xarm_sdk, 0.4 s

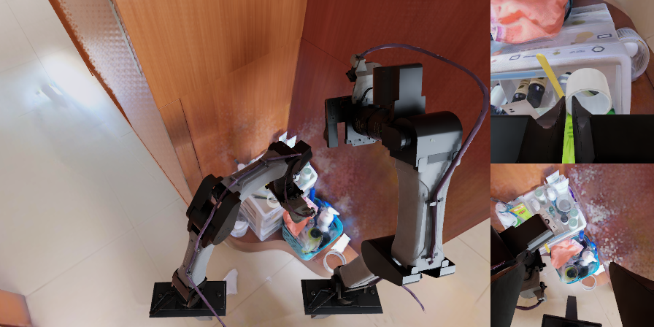R 275 -180 672, 77 13 -63, 17 -99 0, 87. L 288 -59 334, -10 -13 -99, -46 88 -7, 6. Camera -146 43 1160, 57 1 -82, -1 -100 -2
right.set_servo_cartesian([275.4, -180.3, 671.6, -179.9, -51.3, 9.8])
right.set_gripper_position(850)
left.set_servo_cartesian([287.7, -58.6, 333.5, -175.8, -8.3, -153.1])
left.set_gripper_position(56)

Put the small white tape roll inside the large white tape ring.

right.set_servo_cartesian([275.4, -180.3, 671.8, -180.0, -51.3, 9.9])
left.set_servo_cartesian([246.7, -101.6, 336.1, -176.8, -12.0, -136.0])
left.set_gripper_position(0)
